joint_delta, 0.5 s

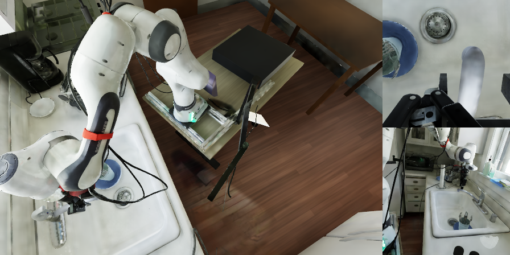R joints 16 16 -7 -107 4 123 37, 612 114 184, -1 3 -100, 47 88 2, 61. Camera 408 464 904, -34 -34 -87, -71 71 0

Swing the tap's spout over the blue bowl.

R506534496503482533520500
